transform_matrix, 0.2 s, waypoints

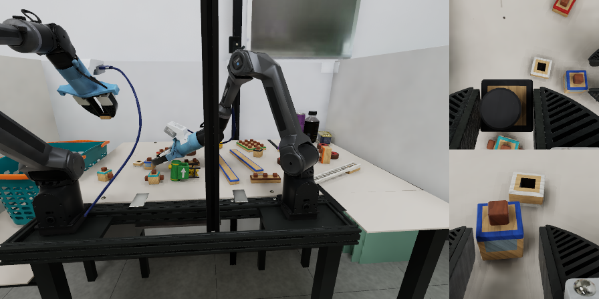R 282 125 37, 22 87 -45, 97 -23 2, 39. L 230 259 217, 64 -11 -76, -16 -99 1, 31. Camera -494 -54 318, 95 -8 -31, -9 -100 0
right matrix: 0.089 0.972 0.217 0.282 0.440 -0.234 0.867 0.125 0.894 0.018 -0.448 0.037; gripper: 0.039
left matrix: 0.751 -0.163 0.640 0.230 -0.117 -0.987 -0.114 0.259 0.650 0.011 -0.760 0.217; gripper: 0.031

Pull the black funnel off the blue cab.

right matrix: 0.122 0.947 0.297 0.280 0.491 -0.318 0.811 0.101 0.863 0.047 -0.504 0.054; gripper: 0.040
left matrix: 0.767 -0.262 0.585 0.253 -0.197 -0.965 -0.174 0.233 0.610 0.018 -0.792 0.190; gripper: 0.000
